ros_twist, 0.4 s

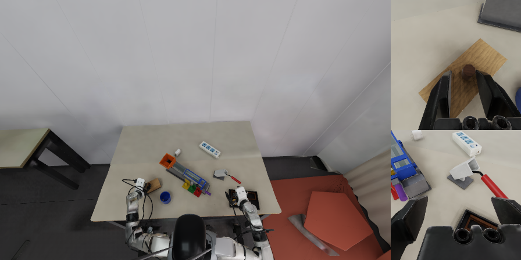R 290 -222 132, 79 38 -47, 43 -90 -1, 80. L 335 317 70, 73 -20 -65, -25 -97 2, 29. Camera -47 -39 1093, 65 4 -76, 3 -100 -3

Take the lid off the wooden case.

right_twist: {linear: {x: 0.000, y: 0.000, z: 0.000}, angular: {x: 0.00, y: 0.00, z: 0.00}}
right_gripper: {position: 0.080}
left_twist: {linear: {x: 0.005, y: -0.003, z: -0.006}, angular: {x: 0.00, y: 0.00, z: 0.00}}
left_gripper: {position: 0.030}
